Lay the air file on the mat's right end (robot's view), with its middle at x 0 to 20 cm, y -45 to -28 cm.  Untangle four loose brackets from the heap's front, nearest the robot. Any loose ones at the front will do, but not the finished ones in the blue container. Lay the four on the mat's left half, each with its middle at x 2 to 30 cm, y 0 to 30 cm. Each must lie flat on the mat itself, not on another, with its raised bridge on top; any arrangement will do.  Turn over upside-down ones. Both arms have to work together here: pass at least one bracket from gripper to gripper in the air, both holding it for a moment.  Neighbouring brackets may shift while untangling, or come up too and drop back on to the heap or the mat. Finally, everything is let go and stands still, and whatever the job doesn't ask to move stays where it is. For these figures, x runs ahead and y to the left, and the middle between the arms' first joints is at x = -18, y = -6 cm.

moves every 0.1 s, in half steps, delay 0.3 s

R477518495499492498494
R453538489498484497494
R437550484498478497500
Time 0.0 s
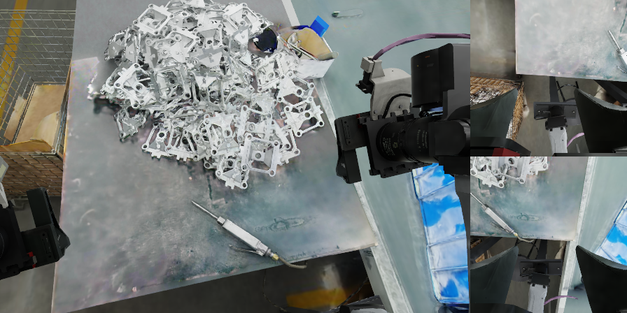C564 R557617304487588545597502523087 L422619268486589543596501528087

R454530484502484499500
R456524483503484498493
R447530484503482498493
R434540480500478497500
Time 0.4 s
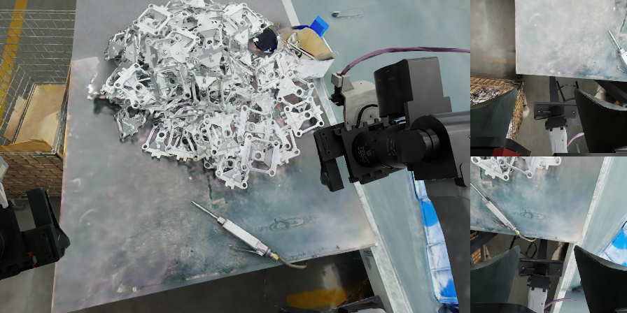C564 R550625303484590540595502532082 L422619268486589543596501528087

R454530484502484499500
R455530485502486499494
R450532484503484498494
R437540481503478498500
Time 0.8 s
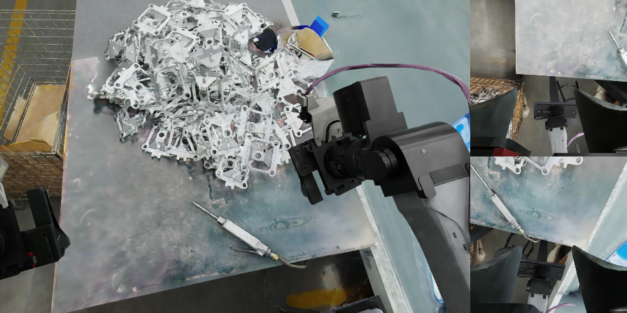C564 R541632300481591536590502543076 L422619268486589543596501528087

R455530485502484499500
R455530485502484499493
R446534487502482499493
R436546482500478497500
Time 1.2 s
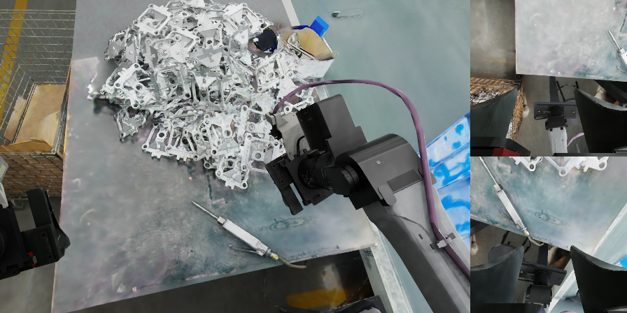C564 R533639298479592533585501553070 L422619268486589543596501528087

R452536488498486497500
R452542488497486495493
R446548490498482497493
R435556485497478495500
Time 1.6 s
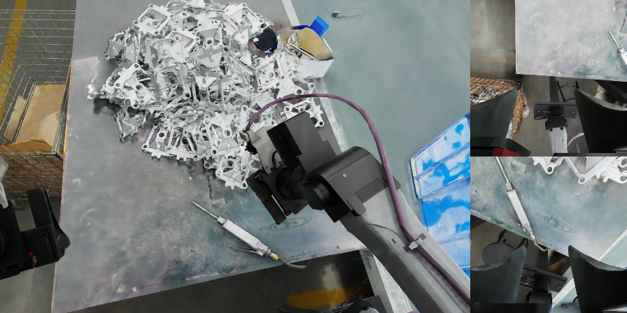C564 R524645296476592530578500562064 L422619268486589543596501528087

R454544487497484495500
R452544485498482497493
R446544487499480498493
R437552484498478497500
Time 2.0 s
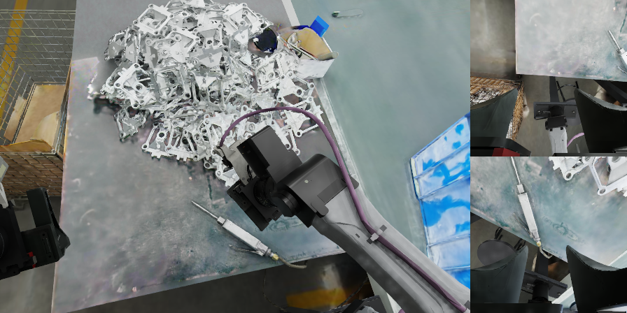C564 R515653294475593525571500570058 L422619268486589543596501528087

R452546485497482495500
R463542487498484497500
R471538491499488498500
R471538491499488498500
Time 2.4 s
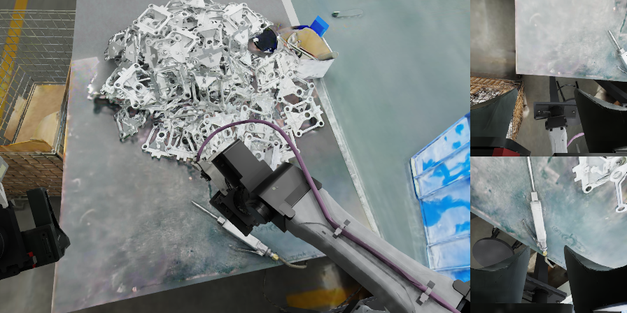C564 R506660292474594522564500577051 L422619268486589543596501528087

R477536489498488497500
R483528493499490498500
R489524495500492500500
R492522496500494500500
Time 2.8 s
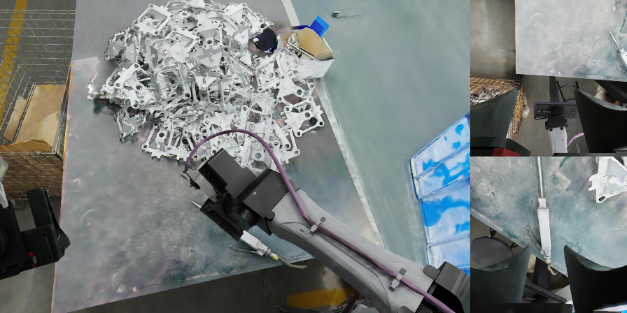C564 R502666291474595519561501580051 L422619268486589543596501528087

R494522495
R492524496
R492524496
R494524495
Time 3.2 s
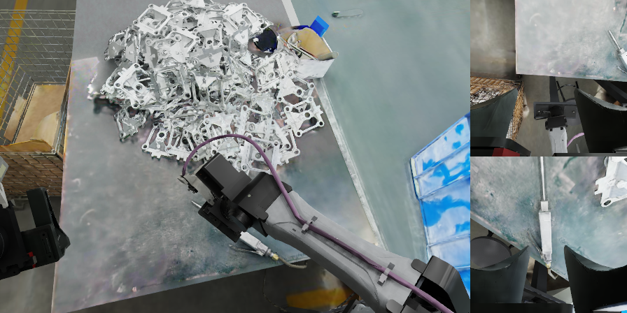C564 R501669291474595519559500580051 L422619268486589543596501528087

R494516495
R494510495
R494506495
R492506496
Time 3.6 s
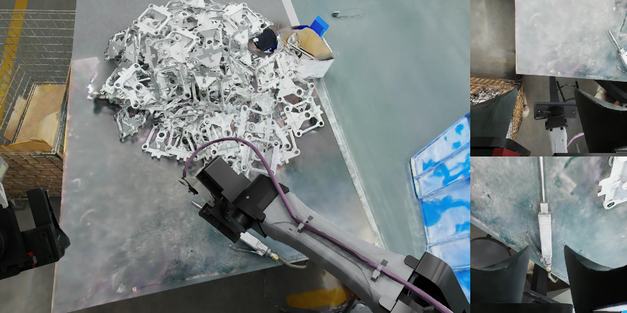C564 R501672291474595519559500580051 L422619268486589543596501528087

R492506496
R492506496
R492506496
R492506496
R492506496
R494506495
R497504495
hold
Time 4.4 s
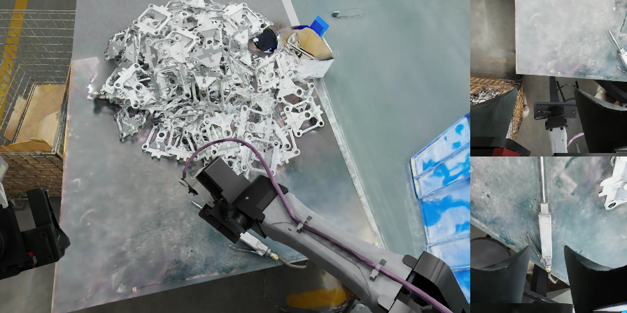C564 R501672291474595519559500581051 L422619268486589543596501528087

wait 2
R497514500
R496526501
R499538498
R499542498
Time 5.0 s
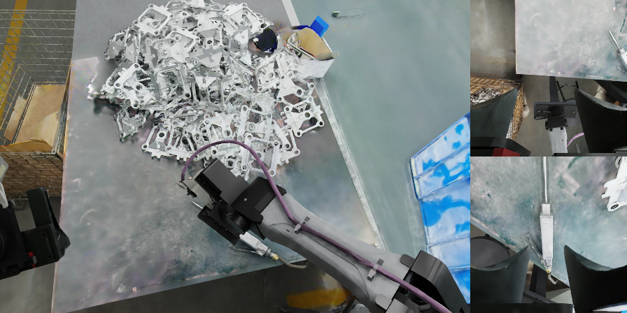C564 R500673291474595518558500582051 L422619268486589543596501528087

R499540498
R498538497
R498538497
R498540497
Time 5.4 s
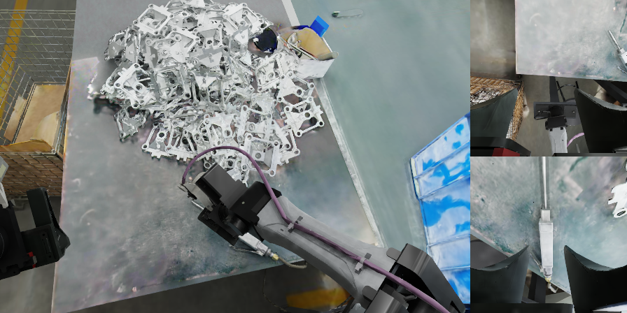C564 R500679291473595519558500582051 L422619268486589543596501528087

R499540498
R499540498
R500526497
R500512497
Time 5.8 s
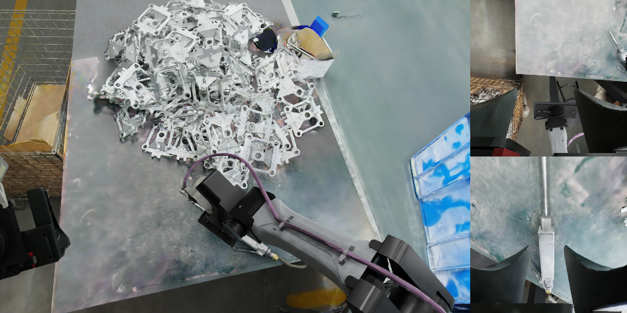C564 R499686291473595519557500582051 L422619268486589543596501528087

hold
hold
hold
hold
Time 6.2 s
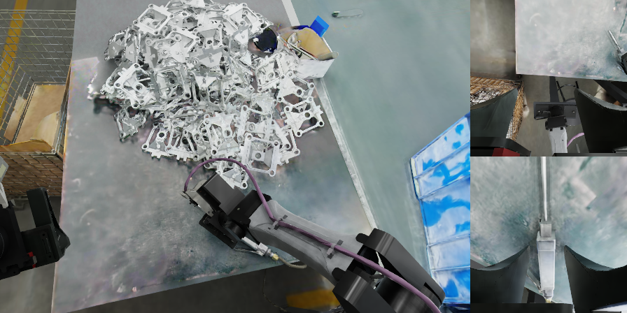C564 R499690291474595518557500582051 L422619268486589543596501528087

R497500500500500500460
R497500500500500500460
R497500500501500502467
R499500498500500500478
R499500498500500500478
R499500498500500500478
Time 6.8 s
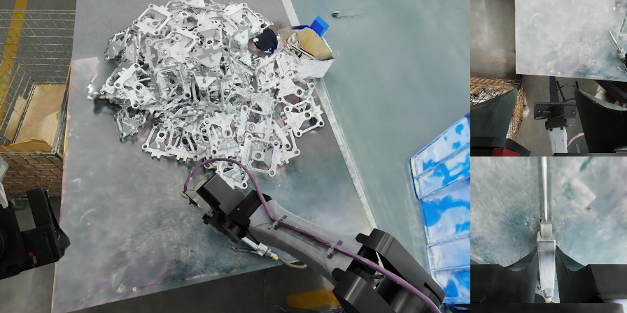C564 R499690291474595518557500582023 L422619268486589543596501528087

R501478502
R502456503
R502434506
R496412515505500507490
R485392528509502513490
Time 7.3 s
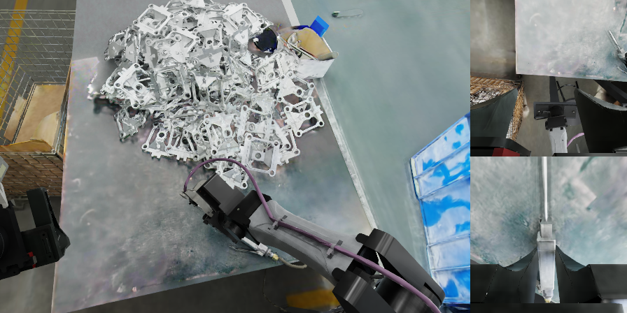C564 R500690290475595517557500582023 L422619268486589543596501528087

R477376536514502517490
R472392537517502520490
R474416536517502520490
R481438528512502516490
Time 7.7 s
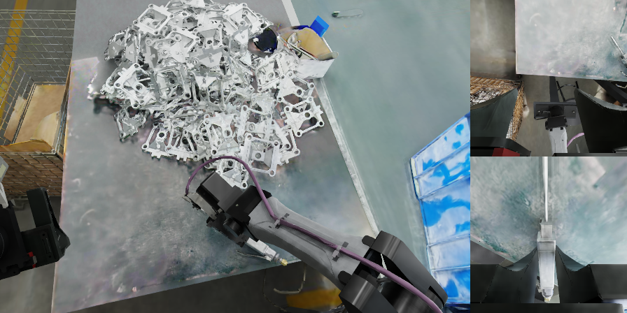C564 R504686287482598511556501583023 L422619268486589543596501528087

R483444524510502515490
R483444524510502515490
R483444524510502515490
R483444524510502515490
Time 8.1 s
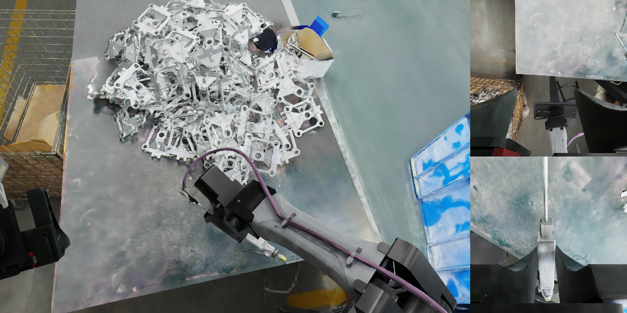C564 R502681289479597513556501583023 L422619268486589543596501528087

R483444524510504515490
R483444524510504515490
R483444524510504515490
R483444524510504515490
R483444524510504515490
R483450522509502513490
R488464514507502510490
R493484505
hold
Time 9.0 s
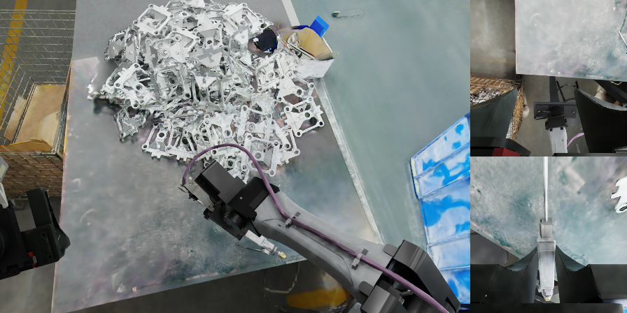C564 R501677291476596516556501583023 L422619268486589543596501528087

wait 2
R529498506
R558500513
R584504514
R567514501499496496490
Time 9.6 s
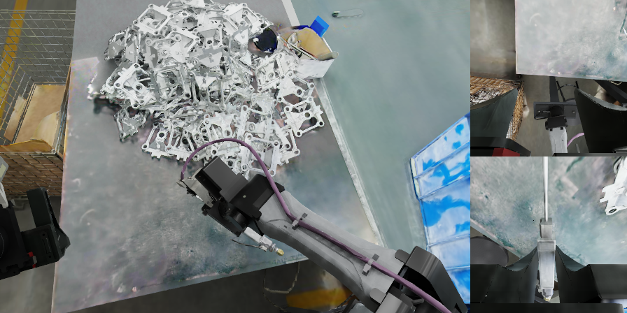C564 R501674292474595518557501582023 L422619268486589543596501528087

R567524494497492495490
R574526494494492495490
R589526498495492496490
R566522497497492495490
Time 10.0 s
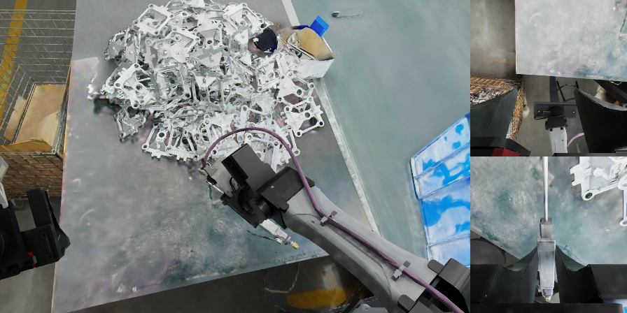C564 R510671296472594521560500580023 L422619268486589543596501528087

R564522493497490495490
R570524492495490496490
R587526494495492496490
R566526492494492495490
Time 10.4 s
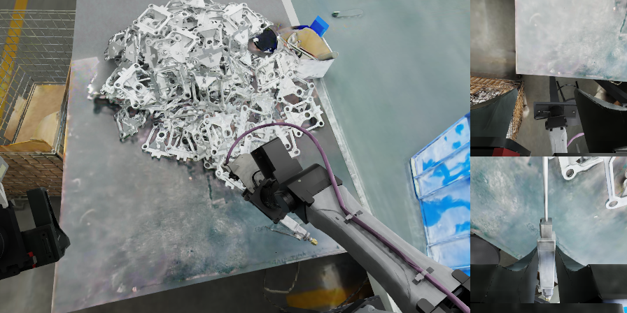C564 R522672299472594521560500580023 L422619268486589543596501528087

R560526491495488496490
R566526492493488497490
R584528494493490497490
R560526491493490497490
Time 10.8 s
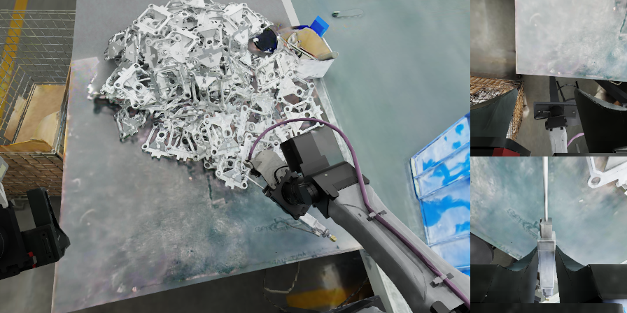C564 R533672301473594522560499580023 L422619268486589543596501528087

R555534490493488497490
R559542490493488500490
R558544488492492499490
R551564488490490497490
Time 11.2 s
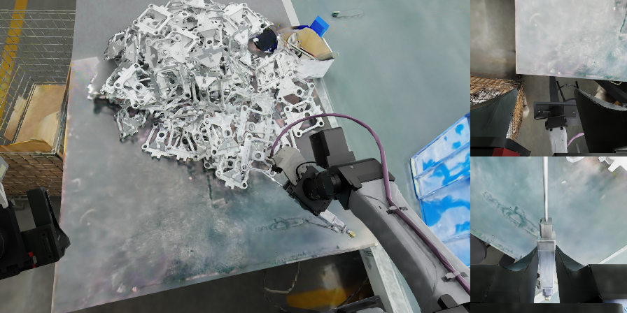C564 R545673304473594522560499580023 L422619268486589543596501528087

R538582488490490500490
R526596484488490501490
R520596476486492500490
R506588474486492500490
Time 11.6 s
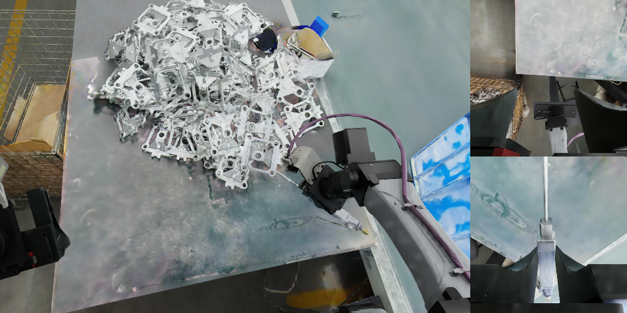C564 R554675306473593524560497580023 L422619268486589543596501528087

R500580473487494499490
R499564471487496499490
R500548468486496500490
R499538471487496499490
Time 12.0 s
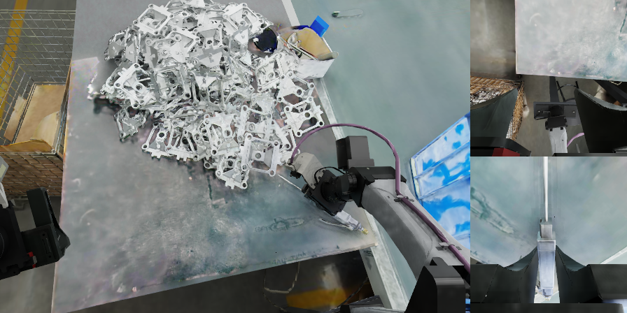C564 R557685307473593523558497581023 L422619268486589543596501528087

R499536474488496501490
R499526474488498501490
R499516474488498501490
R499516474488498501522
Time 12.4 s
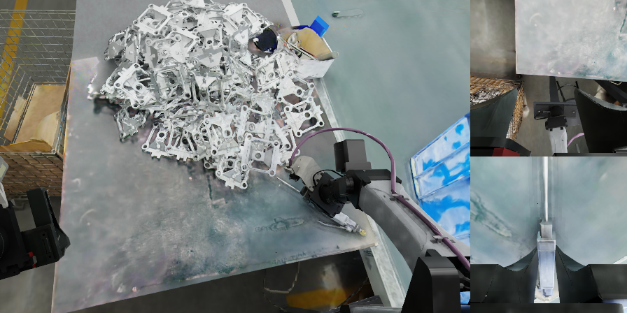C564 R557688306473594522558497582023 L422619268486589543596501528087

R498516480490498500522
R498514487493498500519
R500516486493498500500
R500516486493498500500
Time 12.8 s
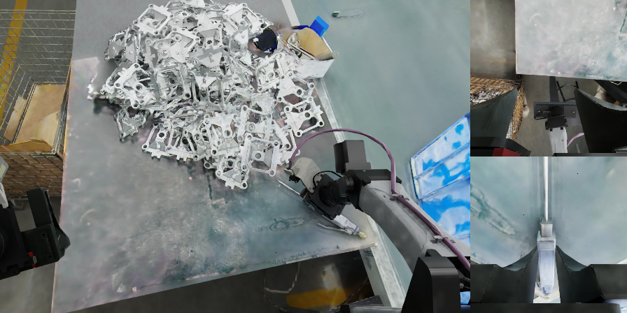C564 R557688305473594520557499582033 L422619268486589543596501528087

R498518484493498500500
R498518484493498500500
R498478484493498500500
R498438484493498500500
R495406496500496500500
R491398509504494502500
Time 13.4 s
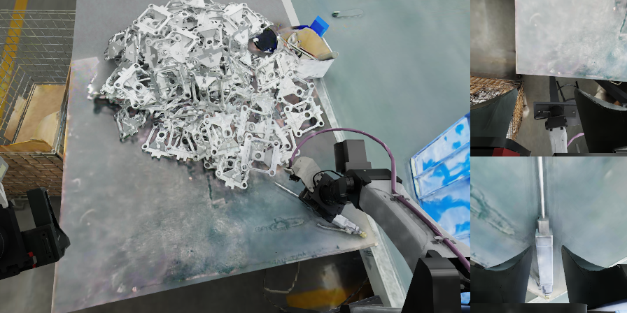C564 R557687305473594519557500582043 L422619268486589543596501528087

R466432514510486507500
R442466522517476510500
R439496511510476510500
R433504516512472513500
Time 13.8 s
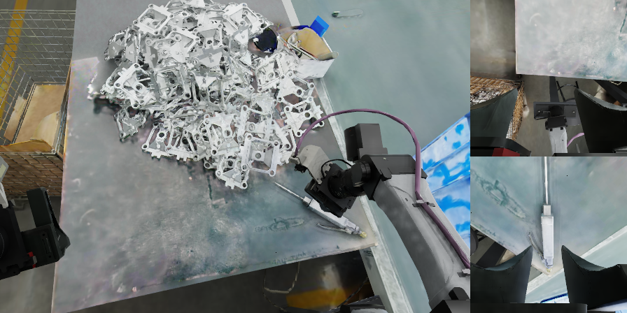C564 R557669305472594521557498582043 L422620268486589543596501528087

R426504523518470514500
R436508514514474512500
R431512507511472512494
R427516511514470512494
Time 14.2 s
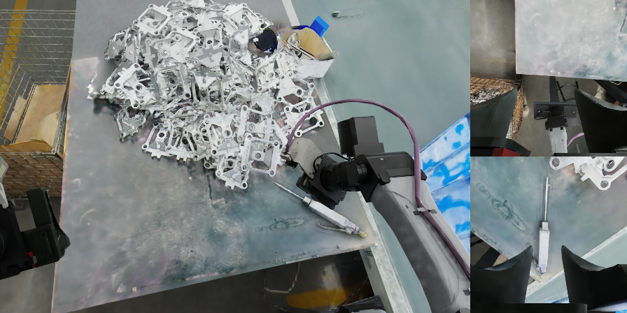C564 R547663311463588531546488588043 L422620268486589543596501528087

R438524503507472510500
R436530497506472508500
R434532500507470510500
R439536497503472508500
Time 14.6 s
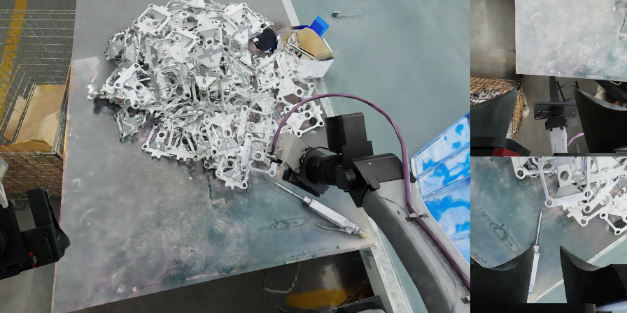C564 R536658317453580538536478591038 L422620268486589543596501528087

R448552493499476506500
R454564494497480502500
R457574491491482501500
R466580487487484499500
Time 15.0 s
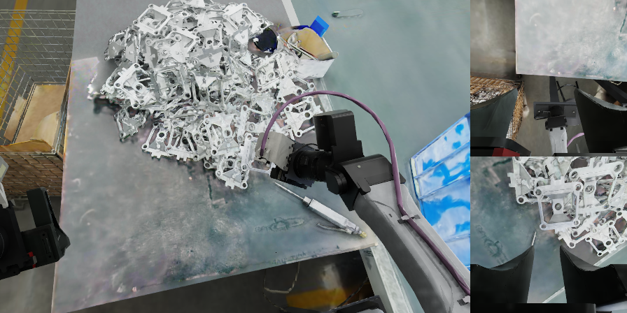C564 R528654321444571542527467591038 L422620268486589543596501528087

R477578485486488498500
R483578480485490496500
R486582480482492496500
R487584482482494496500
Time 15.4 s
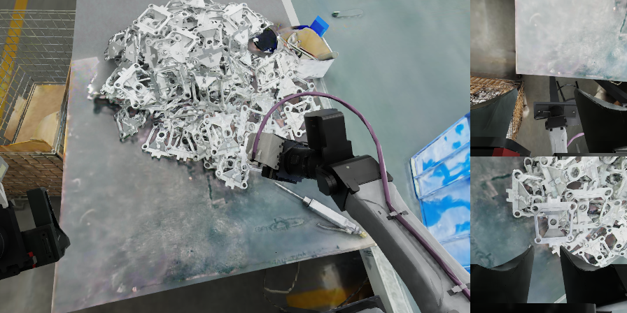C564 R523655324440568543522463590038 L422620268486589543596501528087

R489586481482494496500
R489586481481496494500
R490586480481496494500
R492580479481496494500
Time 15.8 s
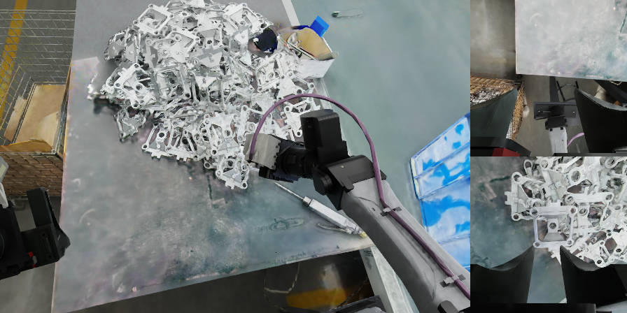C564 R521657325439567542521462590038 L422620268486589543596501528087

R497576475481496494500
R497572475482496496500
R497570475482496496500
R497570475482496496500
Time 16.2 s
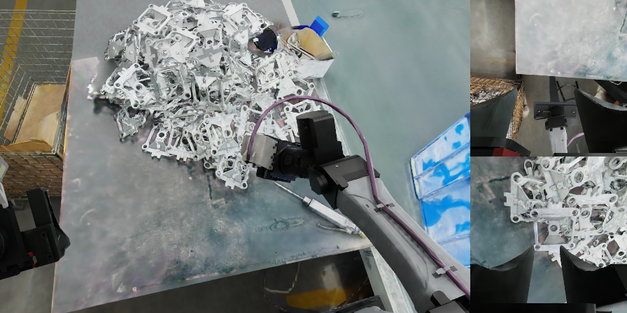C564 R520659326439567542520463590038 L422620268486589543596501528087

R497570475482496496500
R497570475482496496500
R497570475481496494500
R497570475482496496500
R497570475482496496500
R497570475482498496500
R497568475482496496500
R497568472481496494500
R497568472481496494500
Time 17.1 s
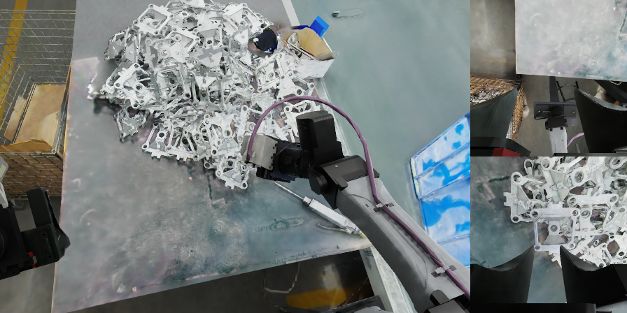C564 R520659326439567542520462590038 L422620268486589543596501528087

R499568474481496494500
R497568475482496496500
R497568475482498496500
R497568472481498494500
R497568472481496494500
R499568474481496494500
R499568474481496494500
R499568474481498494500
R499568474481498494500
R499568474481496494500
R499568474481496494500
R495576479482496496500
R493582483482498496500
R491586484482498496500
R494584477479496495500
R493582476479496495500
R492582479482496496500
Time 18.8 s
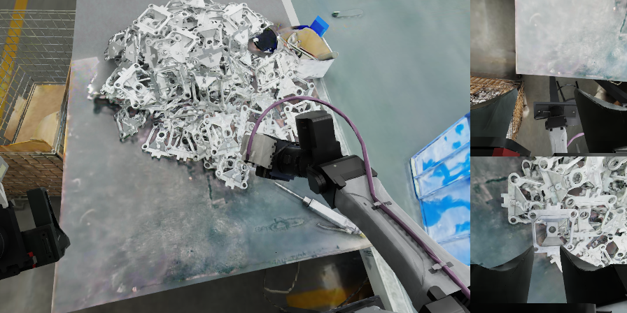C564 R520660327439566542520461590038 L422620268486589543596501528087

R492582481483498497500
R492586479480498497500
R493582473479498495500
R493578470479496495500
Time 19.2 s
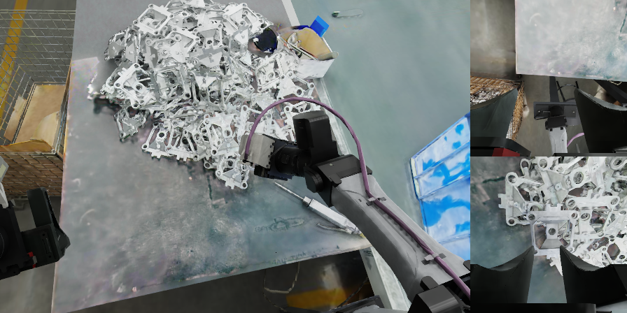C564 R519662329438566543520461590038 L422620268486589543596501528087

R495572469479496495500
R496572471480498497500
R497570472480498497500
R496572471480498497500
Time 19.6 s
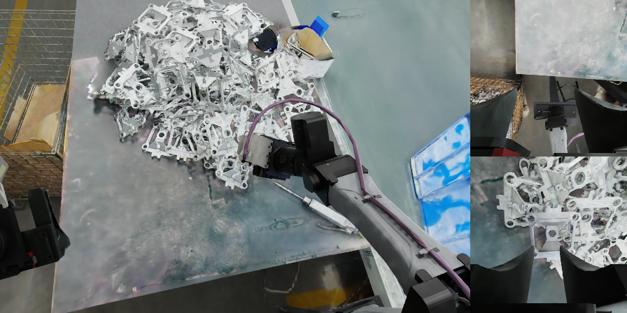C564 R518663329438566542520461590038 L422620268486589543596501528087

R496572471479498495500
R496572471479498495500
R496572471479498495500
R496570471479498495500
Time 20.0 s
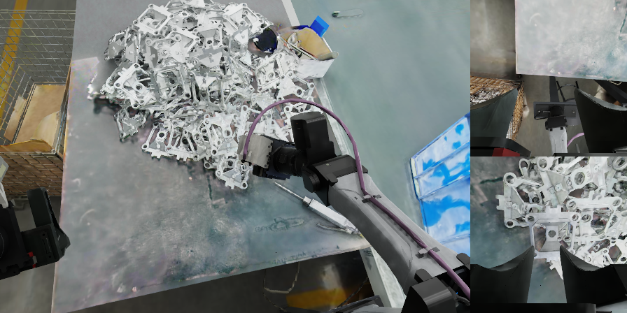C564 R518663329438566542520461590038 L422620268486589543596501528087

R498570470480498497500
R499558474483498497500
R499544478488498497500
R497540482489498498500
R497540482489498498500
R497540482489498498500
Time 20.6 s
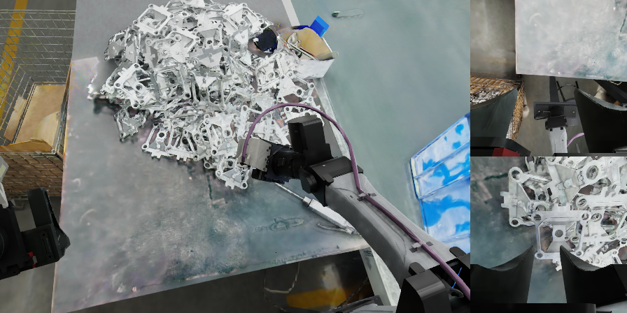C564 R518667328439568540520465591038 L422620268486589543596501528087

R497540482489498498500
R497540482489498498500
R498534484490498497500
R500522490494498499500
R499508496
R500506497
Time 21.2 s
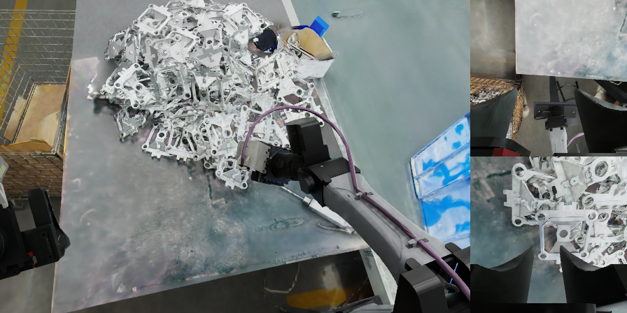C564 R518670326439570537519467593038 L422620268486589543596501528087

R500504497
R500504497
R502504499
R497514502
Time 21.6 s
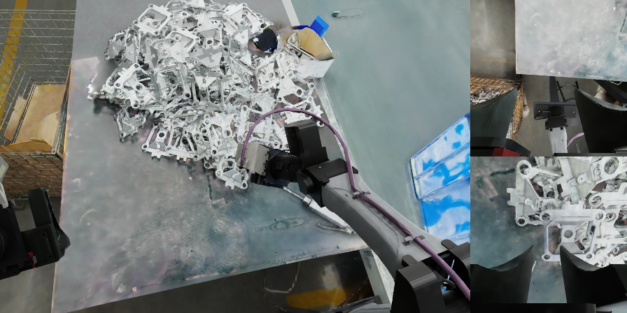C564 R518672326439570536518468593038 L422620268486589543596501528087

R492524506
R490532507
R491536504
R490534507
R490534507
R493536507
